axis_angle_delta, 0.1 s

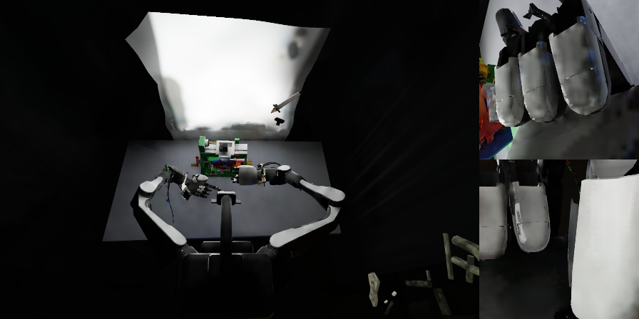R 383 -61 159, -9 34 -94, 3 -94 -34, 12, tips 40 93 67, 43 54 72, 26 76 4, 40 74 -8, 53 73 -26. L 360 85 131, 18 -85 49, -12 -51 -85, 88, tips 30 -132 73, 32 -18 78, 20 -73 12, 33 -72 -2, 47 -71 -16. Camera -172 -18 1301, 51 -3 -86, -1 -100 2

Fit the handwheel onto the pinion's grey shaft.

right position: -0.2 2.0 -1.1; rotation: 0.53 0.83 0.19 5.6; gripper: 0.0; thumb: 0.0 0.0 0.0; middle: 0.0 0.0 0.0
left position: 0.0 0.0 0.0; gripper: 9.4; thumb: 0.0 0.0 0.0; index: 0.0 0.0 0.0
